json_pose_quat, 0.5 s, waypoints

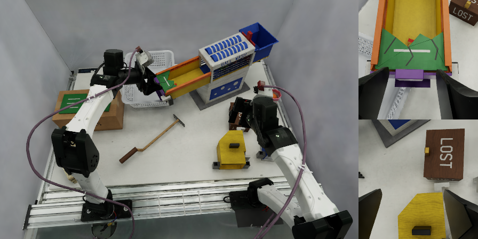R 285 -262 216, 84 0 -54, -12 -97 -20, 84. L 446 69 264, 34 -88 -34, -93 -37 0, 64. Camera -141 10 932, 51 -3 -86, -7 -100 -1
{"right": {"position": [0.285, -0.262, 0.216], "rotation": [0.058, -0.870, 0.103, -0.478], "gripper": 0.084}, "left": {"position": [0.446, 0.069, 0.264], "rotation": [0.324, 0.676, -0.460, 0.476], "gripper": 0.064}}

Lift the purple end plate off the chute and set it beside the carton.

{"left": {"position": [0.447, 0.070, 0.262], "rotation": [0.321, 0.680, -0.457, 0.475], "gripper": 0.060}}
